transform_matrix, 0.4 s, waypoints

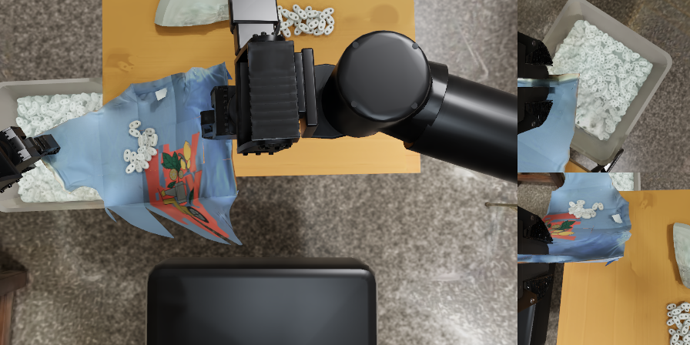R 396 42 236, 1 22 -97, 4 -97 -22, 9. L 377 388 62, 10 7 -99, 55 -83 0, 9. Camera 307 -5 907, 4 1 -100, -1 -100 -1
right matrix: 0.999 0.039 0.006 0.396 0.037 -0.974 0.223 0.042 0.015 -0.223 -0.975 0.236; gripper: 0.009
left matrix: 0.828 0.552 0.098 0.377 0.548 -0.834 0.066 0.388 0.118 -0.001 -0.993 0.062; gripper: 0.009

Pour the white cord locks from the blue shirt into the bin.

right matrix: 0.999 0.041 0.006 0.396 0.039 -0.982 0.186 0.066 0.014 -0.186 -0.983 0.270; gripper: 0.000
left matrix: 0.830 0.556 0.041 0.379 0.555 -0.831 0.029 0.389 0.051 -0.001 -0.999 0.048; gripper: 0.000
